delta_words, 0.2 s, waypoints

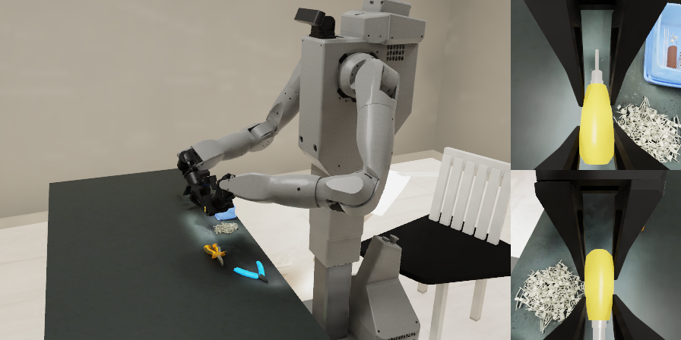R -182 792 1768, 41 61 -68, -86 0 -51, 21. L -162 794 1734, -37 71 60, 86 1 52, 25. Camera 881, 0 34 94, 100 0 0

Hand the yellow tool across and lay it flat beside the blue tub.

R down 2 away 1 tipaway 1 close 21 L right 2 up 1 away 2 cw 1 close 25
